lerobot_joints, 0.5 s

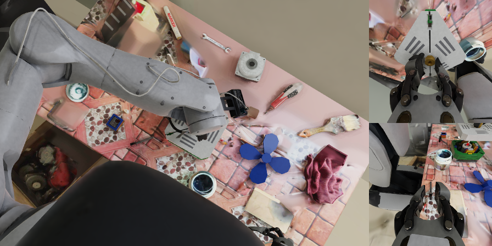R joints -18 -26 -49 -83 -72 -14 -58, 170 -216 82, -9 93 -35, 100 9 0, 24. L joints 14 -67 6 -95 14 32 -73, 332 55 130, 0 1 -100, -66 -75 0, 24. Camera 198 8 1078, 13 8 -99, 54 -84 0
{"right_j1.pos": -18.3, "right_j2.pos": -26.5, "right_j3.pos": -49.1, "right_j4.pos": -82.6, "right_j5.pos": -72.3, "right_j6.pos": -14.3, "right_j7.pos": -58.3, "right_grip.pos": 19, "left_j1.pos": 14.5, "left_j2.pos": -66.9, "left_j3.pos": 6.3, "left_j4.pos": -95.4, "left_j5.pos": 13.9, "left_j6.pos": 32.3, "left_j7.pos": -72.9, "left_grip.pos": 20}

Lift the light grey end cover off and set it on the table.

{"right_j1.pos": -18.3, "right_j2.pos": -26.5, "right_j3.pos": -49.1, "right_j4.pos": -82.6, "right_j5.pos": -72.3, "right_j6.pos": -14.3, "right_j7.pos": -58.3, "right_grip.pos": 20, "left_j1.pos": 13.4, "left_j2.pos": -61.2, "left_j3.pos": 5.9, "left_j4.pos": -98.2, "left_j5.pos": 13.6, "left_j6.pos": 29.1, "left_j7.pos": -72.8, "left_grip.pos": 0}
